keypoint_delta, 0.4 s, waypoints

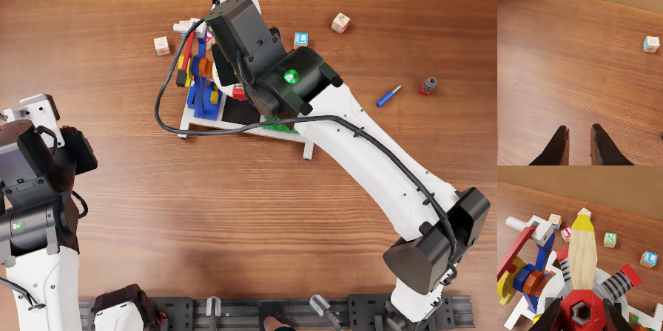R -21 597 397, -19 66 73, 96 -3 28, 26. L -315 646 256, -24 61 75, 95 -1 31, 16. Camera 886, -1 95 30, 100 1 0

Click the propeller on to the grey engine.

R500508500518499508492498500 L500500500504500501495500498
